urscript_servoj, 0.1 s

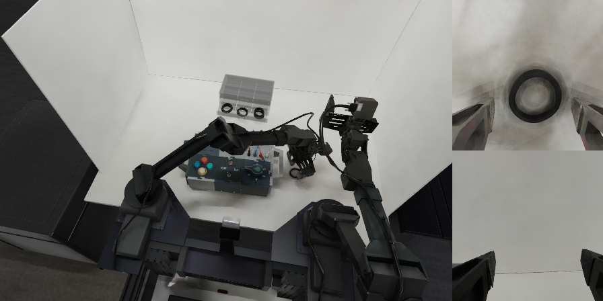R joints 1 -55 67 1 -12 1, 293 -285 373, 100 4 -3, 4 -100 -6, 67. L joints -64 57 -37 0 70 1, 245 -214 27, -1 -1 -100, -92 -40 1, 61. Camera -340 -30 976, 55 9 -83, 16 -99 0
servoj([0.0230, -0.9529, 1.1759, 0.0236, -0.2066, 0.0242]) # right
rq_move(0) # right
servoj([-1.1224, 0.9862, -0.6403, -0.0069, 1.2235, 0.0246]) # left
rq_move(24) # left

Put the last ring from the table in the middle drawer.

servoj([-1.1331, 1.0016, -0.6514, -0.0030, 1.2244, 0.0162]) # left
rq_move(22) # left
